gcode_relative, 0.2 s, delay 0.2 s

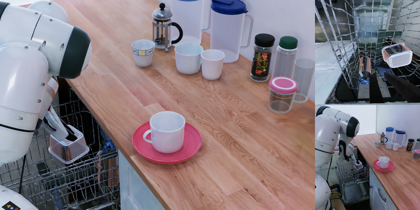R 478 380 -101, 51 -16 -85, 33 94 2, 27. Camera -201 -610 798, 62 56 -55, 67 -74 0

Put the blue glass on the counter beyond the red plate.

G91 G1 X3.8 Y-12.8 Z-5.6 A0.2 B0.9 C0.2 S26.5
